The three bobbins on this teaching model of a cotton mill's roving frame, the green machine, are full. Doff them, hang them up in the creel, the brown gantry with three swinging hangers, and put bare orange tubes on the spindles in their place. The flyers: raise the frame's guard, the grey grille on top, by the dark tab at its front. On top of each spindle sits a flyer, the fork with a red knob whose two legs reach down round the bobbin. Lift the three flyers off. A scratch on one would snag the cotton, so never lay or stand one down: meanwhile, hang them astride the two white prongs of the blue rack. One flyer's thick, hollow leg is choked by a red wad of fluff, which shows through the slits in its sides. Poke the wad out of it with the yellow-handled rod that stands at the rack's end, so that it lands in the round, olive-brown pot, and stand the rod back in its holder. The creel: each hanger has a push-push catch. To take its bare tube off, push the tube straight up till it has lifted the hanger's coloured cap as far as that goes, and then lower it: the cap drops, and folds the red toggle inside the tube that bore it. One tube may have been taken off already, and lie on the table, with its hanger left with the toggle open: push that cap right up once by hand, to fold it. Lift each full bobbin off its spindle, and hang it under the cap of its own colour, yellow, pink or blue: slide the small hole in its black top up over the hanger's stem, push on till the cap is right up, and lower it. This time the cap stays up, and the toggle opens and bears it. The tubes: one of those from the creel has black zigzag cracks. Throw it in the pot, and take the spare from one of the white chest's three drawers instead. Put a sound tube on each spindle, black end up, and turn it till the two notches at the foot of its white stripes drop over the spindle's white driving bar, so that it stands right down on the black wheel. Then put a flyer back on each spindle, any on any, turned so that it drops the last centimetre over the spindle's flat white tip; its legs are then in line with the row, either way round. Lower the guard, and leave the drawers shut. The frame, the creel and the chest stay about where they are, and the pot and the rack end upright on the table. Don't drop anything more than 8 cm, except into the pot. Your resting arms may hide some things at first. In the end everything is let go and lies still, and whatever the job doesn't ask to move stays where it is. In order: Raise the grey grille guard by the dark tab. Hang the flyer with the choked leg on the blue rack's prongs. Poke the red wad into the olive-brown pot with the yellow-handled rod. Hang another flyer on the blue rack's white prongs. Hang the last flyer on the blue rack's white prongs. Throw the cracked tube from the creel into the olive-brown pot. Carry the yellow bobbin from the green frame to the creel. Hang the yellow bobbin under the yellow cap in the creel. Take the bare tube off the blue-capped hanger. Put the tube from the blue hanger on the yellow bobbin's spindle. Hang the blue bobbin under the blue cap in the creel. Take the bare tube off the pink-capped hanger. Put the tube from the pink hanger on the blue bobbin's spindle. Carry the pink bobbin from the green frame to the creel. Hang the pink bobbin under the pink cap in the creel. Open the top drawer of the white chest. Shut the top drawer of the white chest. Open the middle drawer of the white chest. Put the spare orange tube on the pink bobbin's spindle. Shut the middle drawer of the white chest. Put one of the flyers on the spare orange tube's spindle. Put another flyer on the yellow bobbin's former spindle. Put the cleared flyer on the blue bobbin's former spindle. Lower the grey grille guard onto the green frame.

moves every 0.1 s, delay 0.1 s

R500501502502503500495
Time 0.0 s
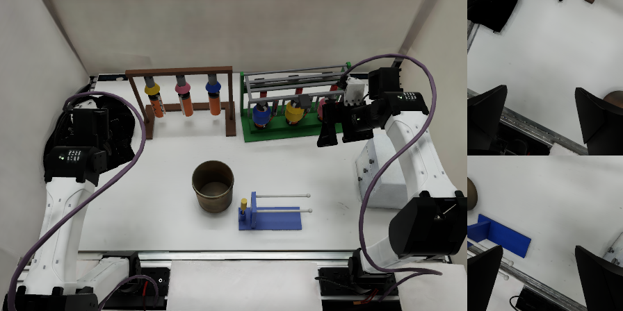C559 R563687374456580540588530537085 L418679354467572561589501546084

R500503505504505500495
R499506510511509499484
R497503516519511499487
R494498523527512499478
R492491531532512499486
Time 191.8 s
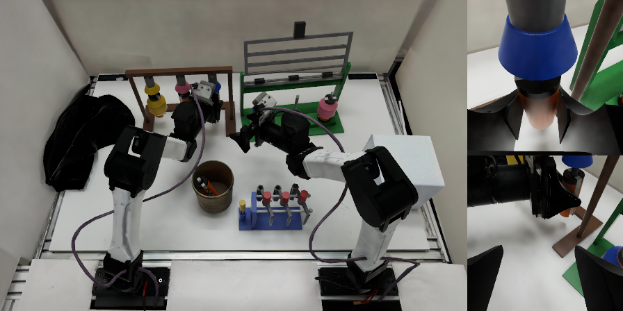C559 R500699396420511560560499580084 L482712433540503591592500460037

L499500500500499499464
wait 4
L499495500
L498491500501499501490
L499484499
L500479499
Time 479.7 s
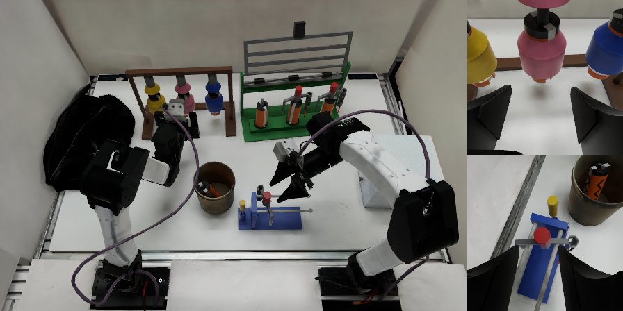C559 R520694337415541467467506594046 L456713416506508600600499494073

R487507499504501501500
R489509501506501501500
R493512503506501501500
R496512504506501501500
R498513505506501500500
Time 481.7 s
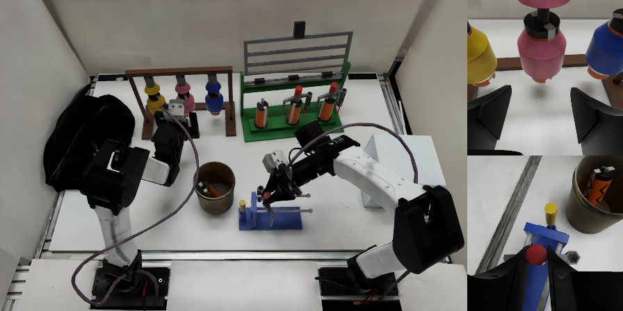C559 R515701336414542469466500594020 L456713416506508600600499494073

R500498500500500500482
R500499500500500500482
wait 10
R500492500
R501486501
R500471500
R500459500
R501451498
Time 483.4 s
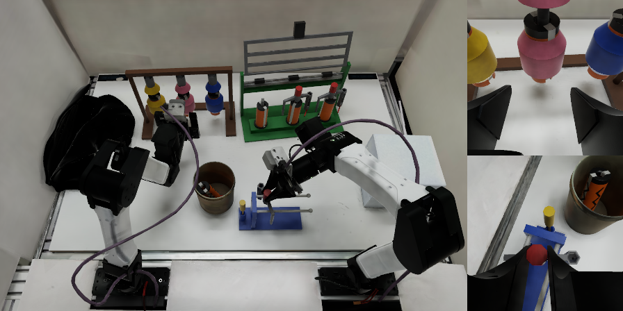C559 R515695337414542470466499594020 L456713416506508600600499494073

R502448496498501499490
R504456495494503497490
R506463495491505495490
R508475504488512494490
R510484512486519494490
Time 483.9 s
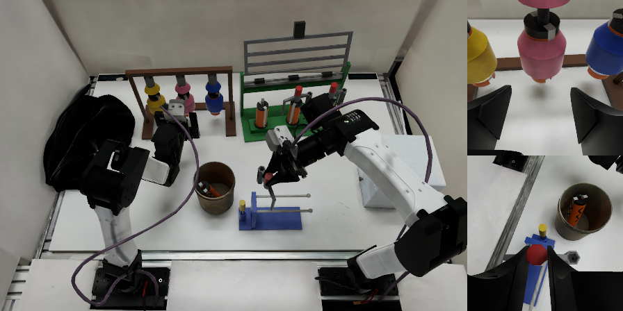C559 R515675338414543473469497595020 L456713416506508600600499494073

R510491526488525495490
R509491538493529497490
R506491548497531499490
R503493554499532499490
R502496558499532500490
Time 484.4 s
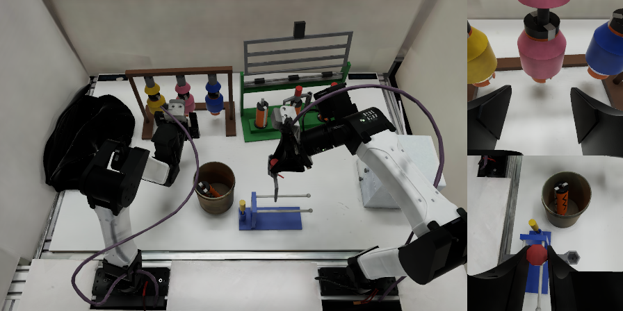C559 R519671348411546496498506600020 L456713416506508600600499494073

R501497562500532500490
R501499549501525501490
R501499551501525501490
R502500554501527501490
R502502547501522501490
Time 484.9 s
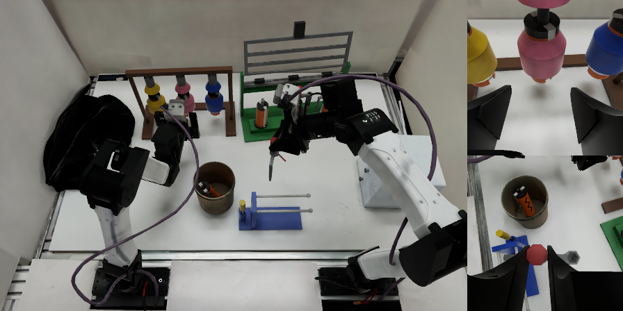C559 R519669363415547524529505595020 L456713416506508600600499494073

R502500552502525501490
R502497556503527502490
R501496548504522502490
R501492553505524502490
R500487555506526503490
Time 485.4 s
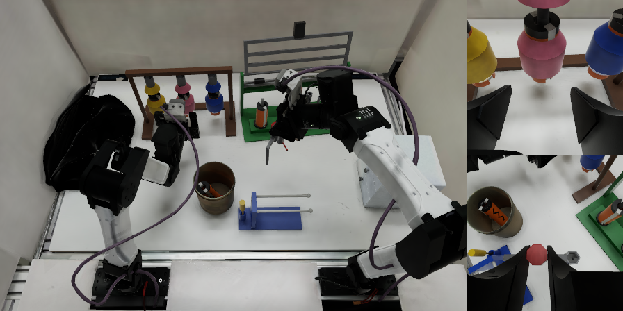C559 R521672375423550541550505587020 L456713416506508600600499494073

R500482561507529503490
R500481563508531503490
R502481563508532503490
R503481562508533504490
R504482560508533504490
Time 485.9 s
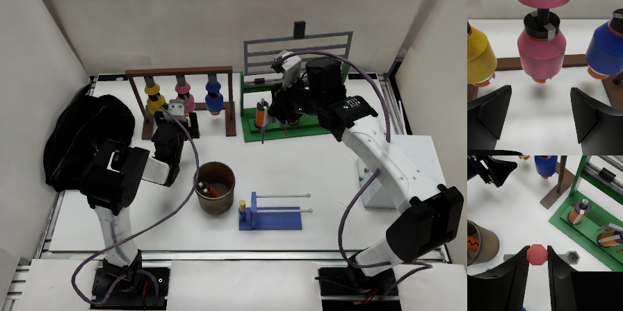C559 R522669391441550563574502568020 L456713416506508600600499494073

R505483559508533504490
R506485558509533504490
R506487557509534504490
R506493555509533505490
R504495552509531505490
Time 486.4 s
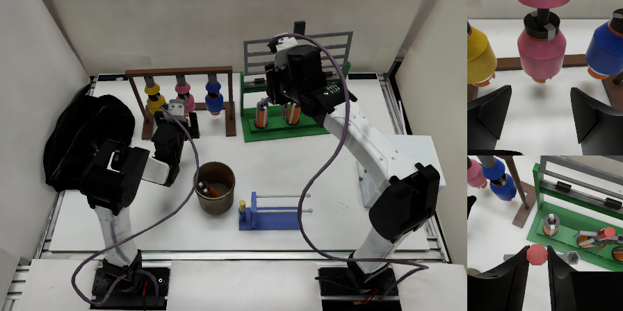C559 R522669407465549580591498540020 L456713416506508600600499494073

R504495542509525505490
R502496537508521505490
R501494531509517505490
R498493529509514505490
R497495527508512504490
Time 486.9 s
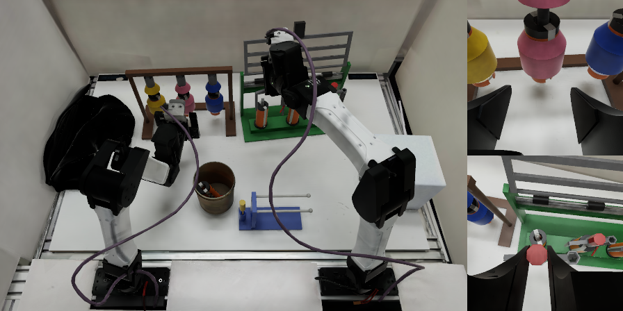C559 R523673416482548586598497522020 L456713416506508600600499494073

R496494524508511504490
R495494522508509504490
R495494519507507504490
R493494519507505505490
R492494520507504505490
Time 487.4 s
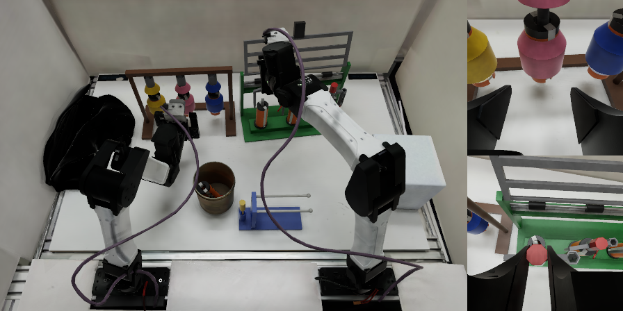C559 R522675419487548587598496517020 L456713416506508600600499494073

R494494518507504504490
R495492516507504504490
R496490515508504504490
R496488514508504505490
R496488514508504505490
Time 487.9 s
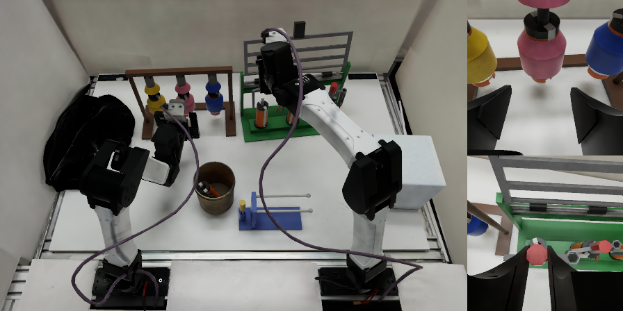C559 R522676420487548587598497517020 L456713416506508600600499494073

R496489514508504504490
R496490513507504504490
R497492510506503503490
R498494506504502503490
R499494503503501502490
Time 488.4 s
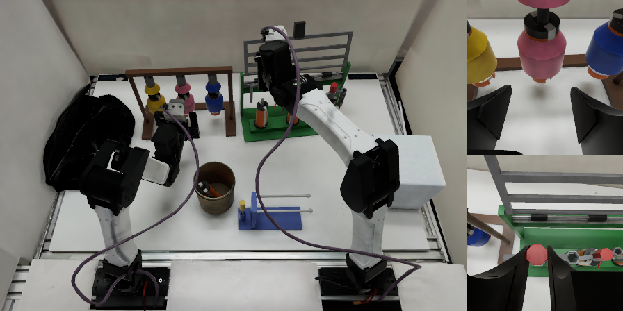C559 R521674423488543589599499514020 L456713416506508600600499494073

R500496501
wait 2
R501502498
R501502498
R501502498
R501502498
R501502498
R501502498
R501502498
R501502498
R500502498
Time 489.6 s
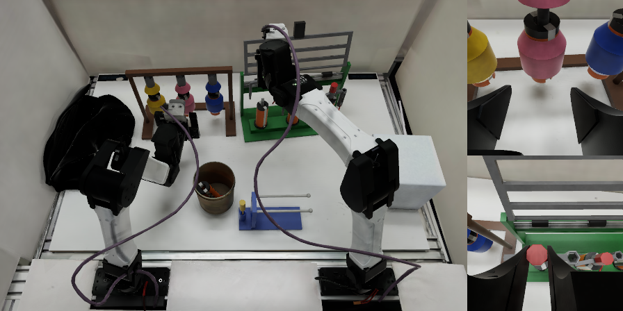C559 R520673424488541590599500513020 L456713416506508600600499494073

hold
hold
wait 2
R500503499
R499507500
R499514500
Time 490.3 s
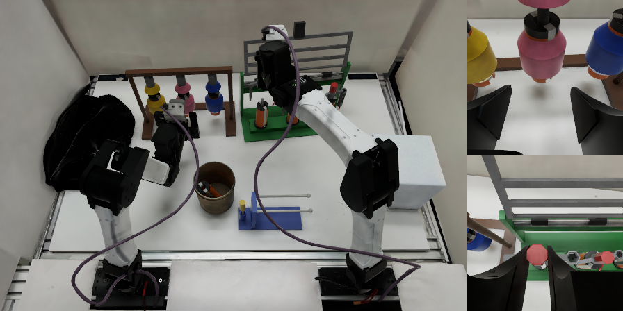C559 R521676423489543589599499513020 L456713416506508600600499494073

R498513501
R497507502503500502490
R497502503504500502490
R496497504505500503490
R497497504505500503490
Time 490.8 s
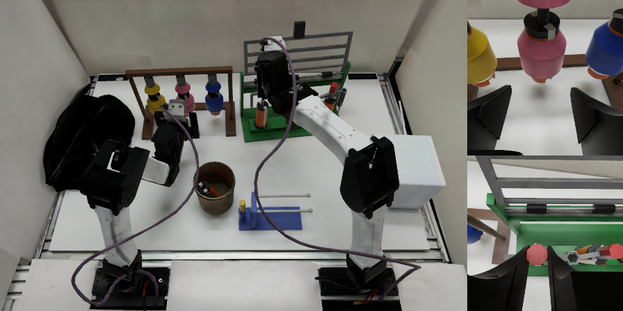C559 R521684423489545588599498513020 L456713416506508600600499494073

R497498503504500502490
R497495503504500502490
R497495503504500502490
R497496503504500502490
R498500502504500502490
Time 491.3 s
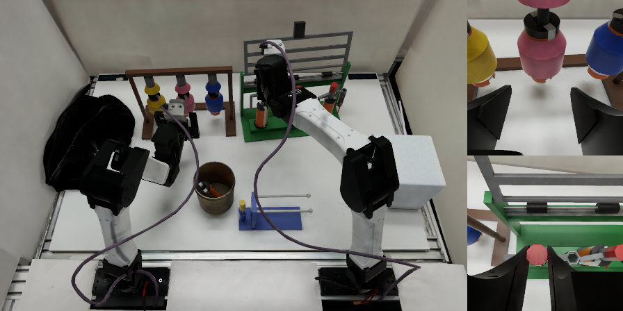C559 R521687423489545589599498513020 L456713416506508600600499494073

R498497502503500502490
R498494502504500502490
R497489503504500502490
R497488502504500502490
R498489502503500502490
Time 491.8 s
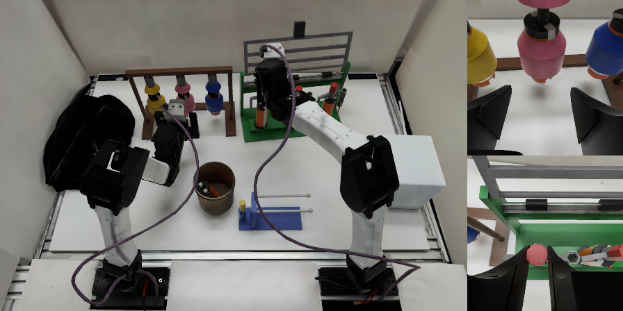C559 R521689423489545589599498513020 L456713416506508600600499494073

R498489502503500502490
R498490502503500502490
R498490501503500502490
R499491501
R499493500
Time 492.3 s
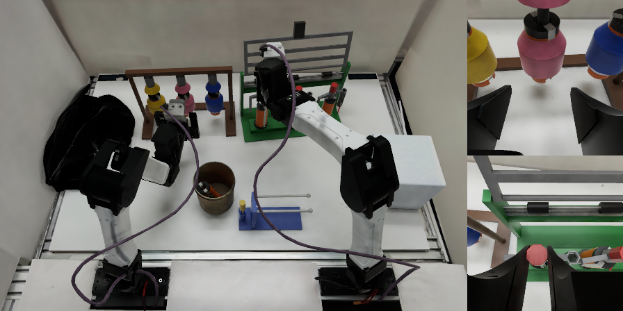C559 R520687424488543590599499513020 L456713416506508600600499494073

R500496500
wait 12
R500504500
R500507500
R500511500
R500515500
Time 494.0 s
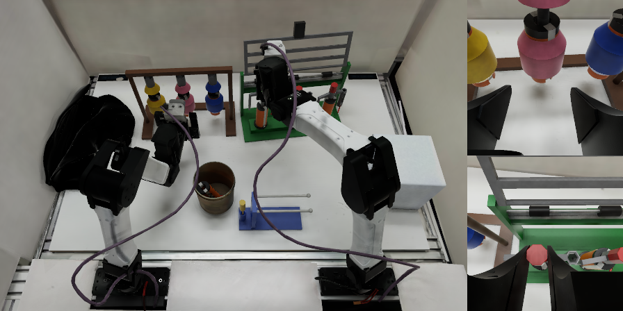C559 R520686424488541590599500513020 L456713416506508600600499494073

R500518500
R500518501
R499517501
R499516502
R499517502
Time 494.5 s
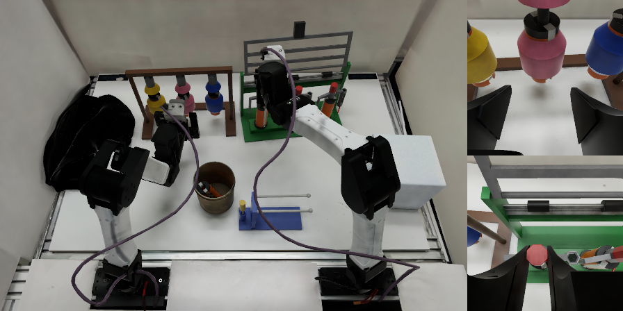C559 R520690423488541590599500513020 L456713416506508600600499494073

R499516501
R499518501
R500520501
R500522501
R500521501498500498490
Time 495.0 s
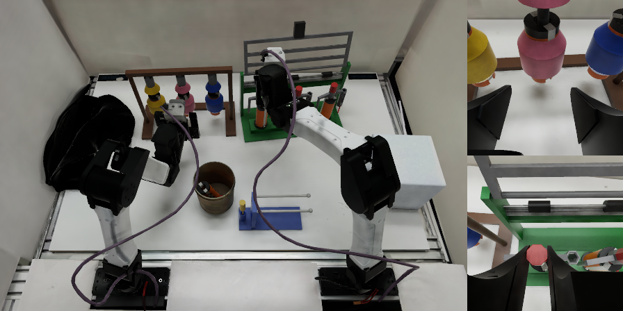C559 R520691424488539591599501513020 L456713416506508600600499494073

R500520500497500498490
R500519500497500497490
R500519500497500497490
R500519500497500497490
R500519500497500497490
R500518500497500497490
R500517500497500498490
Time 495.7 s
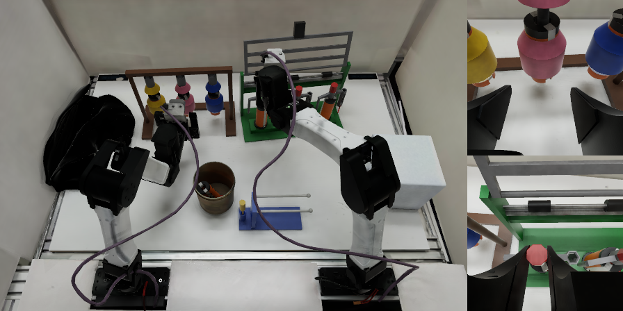C559 R520692424488539591599501513020 L456713416506508600600499494073

R500514500497500498490
R501509499
R501505498
R501501498
R501501498
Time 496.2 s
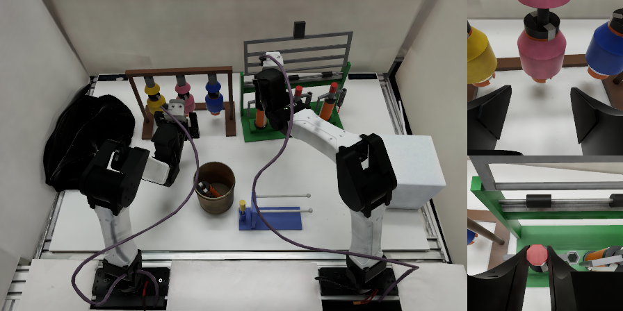C559 R520695424488541591599500513020 L456713416506508600600499494073

R501501498
R501501498
R501501498
R501501498
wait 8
R501501499499500499527
R501501499499500499527
R501501499499500499525
R498493503503500502500
R498491504504500502500
R498492504504499502500
